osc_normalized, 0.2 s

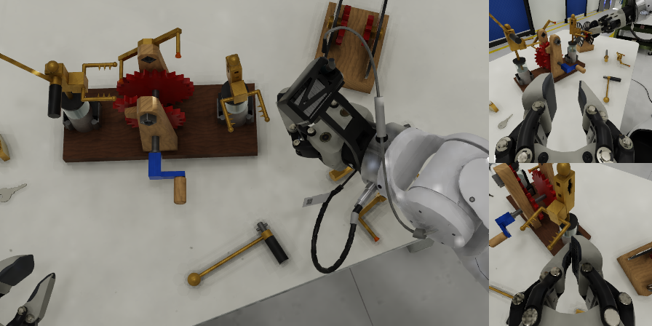R 507 -91 142, 75 52 -41, 58 -82 1, 0. L 388 232 169, 58 -82 4, -82 -58 0, 29. Camera 204 50 925, 30 -9 -95, -29 -96 0

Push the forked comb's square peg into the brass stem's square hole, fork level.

[0.002, 0.004, 0.006, 0.003, 0.001, -0.002, 1.00, 0.000, 0.000, 0.000, 0.000, 0.000, 0.000, 0.53]
